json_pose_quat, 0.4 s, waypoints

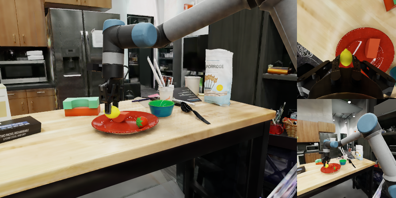R 594 319 89, -6 13 -99, 41 -90 -14, 39. Camera -35 723 292, 71 -66 -23, -68 -73 -1
{"arm": {"position": [0.594, 0.319, 0.089], "rotation": [0.071, -0.975, -0.211, 0.014], "gripper": 0.039}}

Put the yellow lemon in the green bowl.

{"arm": {"position": [0.621, 0.159, 0.098], "rotation": [0.032, -0.990, -0.140, 0.000], "gripper": 0.000}}
